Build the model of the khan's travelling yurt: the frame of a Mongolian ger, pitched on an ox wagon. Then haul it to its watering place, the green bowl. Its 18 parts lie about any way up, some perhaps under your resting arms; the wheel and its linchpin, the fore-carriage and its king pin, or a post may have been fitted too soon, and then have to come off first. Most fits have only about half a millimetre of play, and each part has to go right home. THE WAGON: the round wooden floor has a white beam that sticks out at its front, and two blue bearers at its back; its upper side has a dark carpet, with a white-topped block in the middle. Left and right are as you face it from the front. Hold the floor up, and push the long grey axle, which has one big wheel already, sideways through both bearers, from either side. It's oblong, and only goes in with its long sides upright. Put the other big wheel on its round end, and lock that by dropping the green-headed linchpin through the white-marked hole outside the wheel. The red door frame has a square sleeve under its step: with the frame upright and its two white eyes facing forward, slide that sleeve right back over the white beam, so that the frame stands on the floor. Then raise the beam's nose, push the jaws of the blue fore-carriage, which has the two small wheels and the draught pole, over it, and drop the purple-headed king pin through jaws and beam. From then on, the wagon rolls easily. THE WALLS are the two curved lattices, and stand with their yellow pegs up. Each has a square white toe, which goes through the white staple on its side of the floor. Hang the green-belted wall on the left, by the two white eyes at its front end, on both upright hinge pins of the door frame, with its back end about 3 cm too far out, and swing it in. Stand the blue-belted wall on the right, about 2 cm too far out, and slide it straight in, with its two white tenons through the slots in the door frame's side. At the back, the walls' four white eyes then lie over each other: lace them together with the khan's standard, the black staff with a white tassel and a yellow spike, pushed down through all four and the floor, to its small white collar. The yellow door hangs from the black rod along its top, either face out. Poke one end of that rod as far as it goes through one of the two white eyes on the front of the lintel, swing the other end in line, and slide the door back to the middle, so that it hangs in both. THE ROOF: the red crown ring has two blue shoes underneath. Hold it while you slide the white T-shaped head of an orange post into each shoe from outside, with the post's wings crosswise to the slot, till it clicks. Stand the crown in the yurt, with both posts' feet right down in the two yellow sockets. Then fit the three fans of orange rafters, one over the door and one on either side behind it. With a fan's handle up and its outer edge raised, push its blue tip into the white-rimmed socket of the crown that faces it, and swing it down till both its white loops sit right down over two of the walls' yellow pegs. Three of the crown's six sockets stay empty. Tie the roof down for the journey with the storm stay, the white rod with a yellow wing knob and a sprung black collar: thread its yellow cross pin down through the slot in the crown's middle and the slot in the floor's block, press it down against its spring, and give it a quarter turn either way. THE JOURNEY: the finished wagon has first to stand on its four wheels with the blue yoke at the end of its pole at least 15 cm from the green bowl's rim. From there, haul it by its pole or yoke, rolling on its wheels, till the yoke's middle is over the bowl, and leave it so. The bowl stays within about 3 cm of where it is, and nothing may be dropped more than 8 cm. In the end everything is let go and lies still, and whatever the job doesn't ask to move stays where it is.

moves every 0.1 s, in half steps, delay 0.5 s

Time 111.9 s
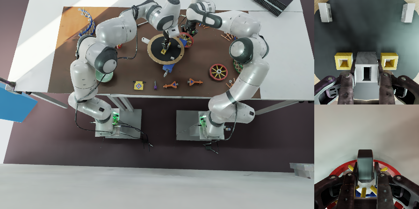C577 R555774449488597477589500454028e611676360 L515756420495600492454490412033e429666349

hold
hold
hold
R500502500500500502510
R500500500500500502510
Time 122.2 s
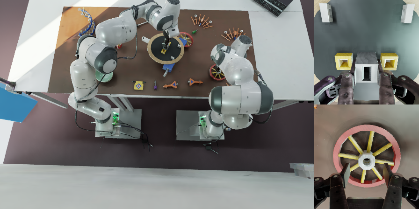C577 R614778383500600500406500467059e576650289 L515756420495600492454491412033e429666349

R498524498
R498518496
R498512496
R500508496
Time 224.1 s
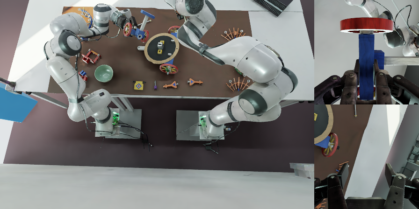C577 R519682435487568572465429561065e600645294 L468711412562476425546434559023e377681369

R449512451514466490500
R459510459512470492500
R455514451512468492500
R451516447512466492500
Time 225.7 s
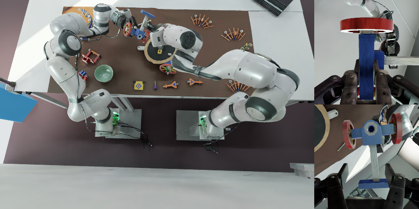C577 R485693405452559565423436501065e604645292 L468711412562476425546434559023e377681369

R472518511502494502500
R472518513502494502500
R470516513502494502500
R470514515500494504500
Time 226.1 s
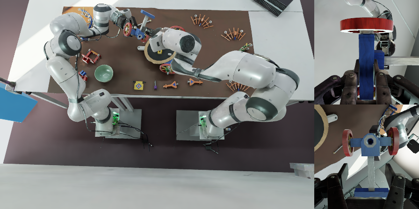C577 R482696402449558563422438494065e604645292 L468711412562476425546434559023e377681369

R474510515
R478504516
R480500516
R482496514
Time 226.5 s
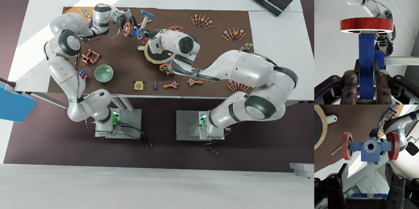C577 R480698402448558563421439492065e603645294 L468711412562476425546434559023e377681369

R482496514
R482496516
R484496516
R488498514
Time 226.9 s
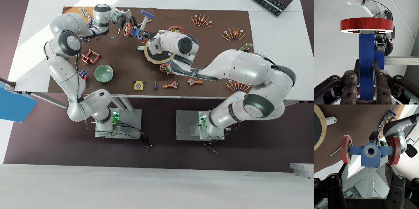C577 R479700402447558562421439490065e602645295 L468711412562476425546434559023e377681369

R492498510
R496498506
hold
R504498498
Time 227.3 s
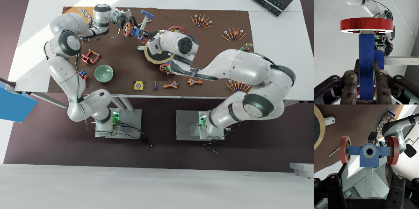C577 R478699403446558562422438490065e601645296 L468711412562476425546434559023e377681369

R506498498
R506500496
R504500496
R504500496
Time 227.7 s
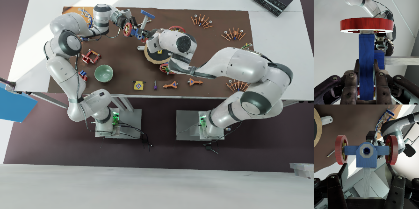C577 R476699404446557561422438490065e599645297 L468711412562476425546434559023e377681369

R504500496
R504500496
R504500496
R496510508
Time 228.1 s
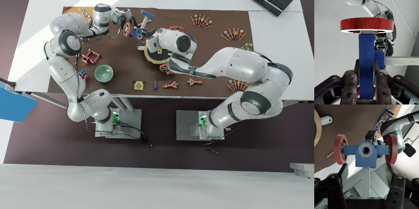C577 R477699404446557561423437490065e599645298 L468711412562476425546434559023e377681369

R488518516
R480524522
R474528523
R474524521
R472518523
R472514521
R472512521
R472512521
R472512521
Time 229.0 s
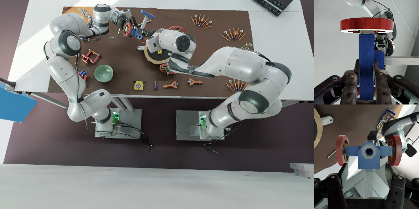C577 R476702406446558561422438491065e598646299 L468711412562476425546434559023e377681369

R474512521
R476510520
R480506516
R482504512
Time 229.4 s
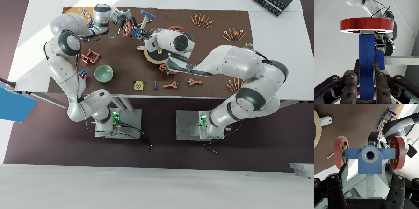C577 R474704408446558561422438491065e595646301 L468711412562476425546434559023e377681369

R484502510
R486502508
R486502508
R486504508
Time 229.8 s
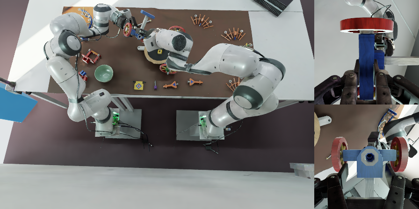C577 R473705410446558561422438491065e594646303 L468711412562476425546434559023e377681369

R490504506
R494502504
hold
hold
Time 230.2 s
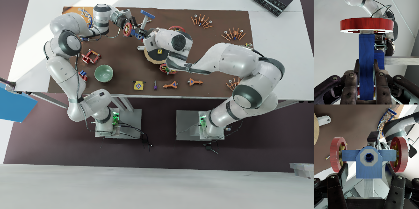C577 R472705410446558561422438491065e593646304 L468711412562476425546434559023e377681369

R502498498
R502498498
R504498498
R504498498
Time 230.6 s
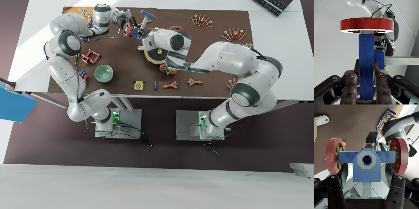C577 R471706411446558561423437490065e592647305 L468711412562476425546434559023e377681369

R504498498
R504498498
R504498498
R504498498
R504498498500500500460
R502498498500500500460
R504498498500500500460
R504498498500500500460
R504498498500500500460
R504498498500500500460
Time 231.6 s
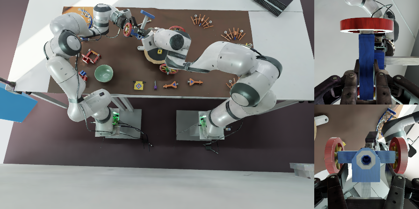C577 R470706411446557561423437490063e592647306 L468711412562476425546434559023e377681369

R504498498500500500460
R504498498
R504498498
R504498498
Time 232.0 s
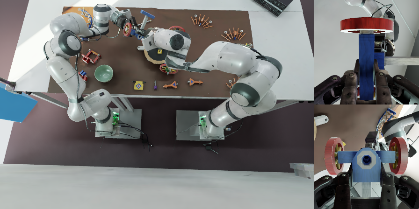C577 R470706411446557561423437490041e592647305 L468711412562476425546434559023e377681369

R502500498
R502500498
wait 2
L498502500500498500514
hold
L498502502500498500525
L498502502500498500518
L500500502500500500511
hold
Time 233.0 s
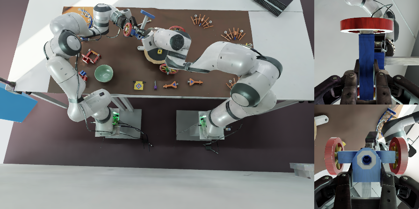C577 R471706411446557561423437490041e592646305 L468711412562476425546434559027e377681368

L488506518
L477510532
L473512535
L467512543
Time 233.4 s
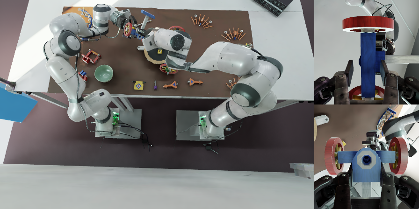C577 R471705411446557562423437491041e592646305 L468711412562476425546434559048e377681368

L467512541
L469510539498506496500
L471510537498508496500
L475510534496508498500
L477510532496510498500
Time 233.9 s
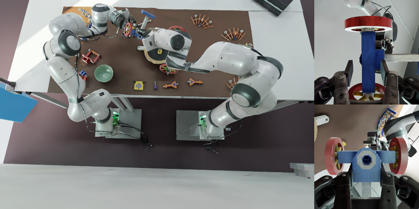C577 R471705411446557562423437490041e592646305 L465713416565478427545434560048e376682369

L479510528496510500500
L479510528496510500500
L481508526496510502500
L486508522494510502500
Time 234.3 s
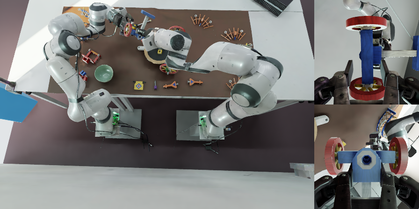C577 R471705410446557561423437490041e592646305 L462714419565477428543433560048e375684370

L488506518494510502500
L492506514494510502500
L492506512496510502500
L492506512496510502500
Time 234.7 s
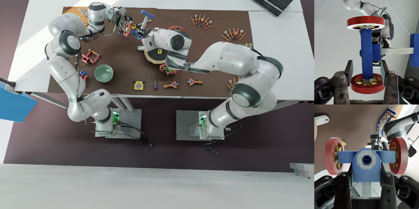C577 R471705410446557561423437490041e592646305 L460714421565477428543432560048e375686371

L492506512496510502500
L494504514496508500500
L496502516
L494498514
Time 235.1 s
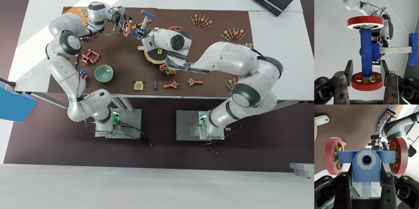C577 R471705410446557561423437490041e592646305 L460714422565477427543433560048e375688372

L494496510
L494494506
L498494500
L500494496
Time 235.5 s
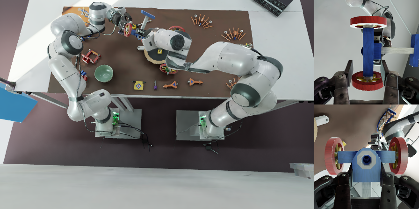C577 R471706411446558561423437490041e592646305 L460716422562475425546435560048e376690374

L502496494
L502498494
L502498494
L502498494
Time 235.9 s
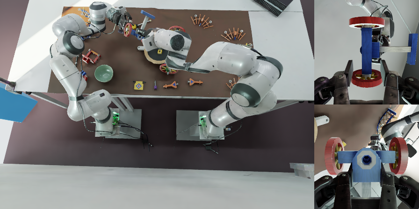C577 R471706411446558561423437490041e592646305 L459715424562475425546434559048e376692375

L502498494
L502498494
L502500494
L502502494
L502502496
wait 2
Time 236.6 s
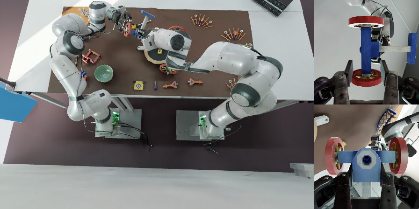C577 R471706411446557561423437490041e592646305 L459715424562476425546434559048e376692375

hold
hold
hold
hold
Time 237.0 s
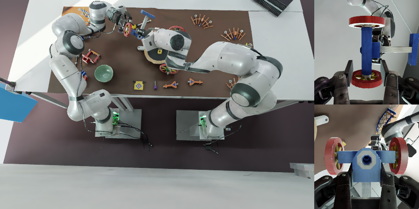C577 R471706411446557561423437490041e592646305 L459715423561476425547434559048e376691375

hold
hold
hold
hold
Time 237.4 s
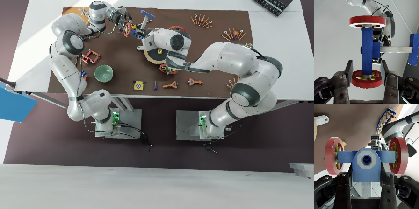C577 R471706411446557561423437490041e592646305 L459715423561476425547434559048e376691375

hold
hold
L502514496496490512500
L502530492490482524500
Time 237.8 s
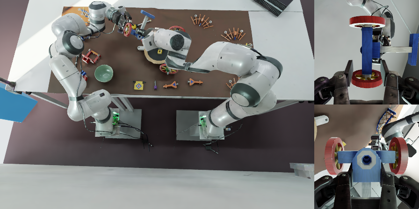C577 R471706411446557561423437490041e592646305 L459715423562476425547434559048e376691374

L496542486485476536500
L490544480481472544500
L486542480479470546505
L488540482477468548505
L486538484477468548506
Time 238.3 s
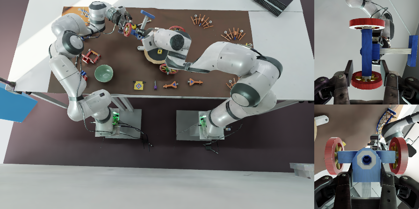C577 R471706411446557561423437490041e592646305 L460717424565478427547436561048e375689373

L486538486477468548500
L482536488475468548500
L480536490475466548500
L474532491475466546500
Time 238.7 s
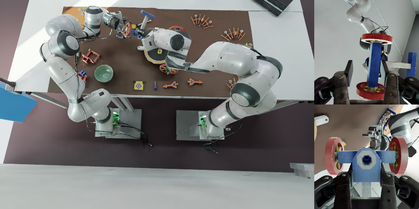C577 R471706411446557561423437490041e592646305 L457727421579489440549452573053e374677364

L470530493477466546500
L466528495477468546505
L464524497477468544505
L462522501477466544506
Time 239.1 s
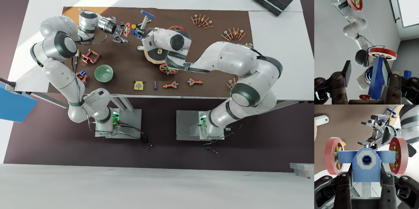C577 R471706411446557561423437490041e592646305 L454735420588504453546471584054e377666354

L460518501477466542500
L456516503477466542500
L454514503479466542500
L450510503479466544500
